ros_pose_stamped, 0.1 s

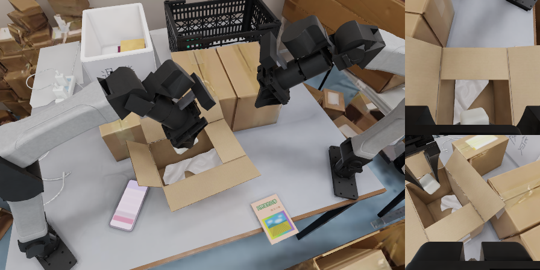R 142 -176 289, 29 65 -70, 91 -42 -1, 0. L 115 37 235, 9 -56 -82, -99 -16 0, 37. Camera -248 83 766, 56 -14 -81, -25 -97 0
right_pose: {position: {x: 0.1420, y: -0.1757, z: 0.2888}, orientation: {x: -0.777, y: -0.497, z: -0.323, w: 0.211}}
right_gripper: {position: 0.0000}
left_pose: {position: {x: 0.1151, y: 0.0365, z: 0.2355}, orientation: {x: 0.727, y: -0.619, z: 0.226, w: 0.195}}
left_gripper: {position: 0.0368}

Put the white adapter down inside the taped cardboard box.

right_pose: {position: {x: 0.1419, y: -0.1759, z: 0.2886}, orientation: {x: -0.777, y: -0.497, z: -0.323, w: 0.211}}
left_pose: {position: {x: 0.1163, y: 0.0337, z: 0.2084}, orientation: {x: 0.726, y: -0.616, z: 0.232, w: 0.198}}
left_gripper: {position: 0.0147}
